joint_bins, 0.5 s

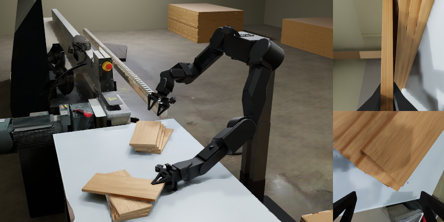R joints -23 44 33 -110 18 63 28, 411 -218 105, 54 25 -80, 73 34 60, 82. L joints 33 -19 -12 29 -65 25 -4, 631 429 50, 96 29 -4, -4 0 -100, 11. Camera 1046 1679 835, -33 -88 -34, -94 35 0

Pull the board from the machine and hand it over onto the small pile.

128 128 128 128 128 128 128 212 127 128 129 130 128 127 128 71
